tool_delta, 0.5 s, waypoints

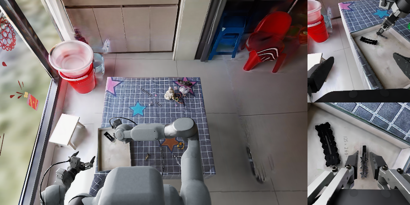R -213 1268 474, -20 93 32, 84 0 54, 24. L -369 1136 295, 23 57 79, 97 -2 -26, 100. Camera 1291, 2 87 50, 100 -2 0

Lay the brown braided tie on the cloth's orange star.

R507500477500500500504
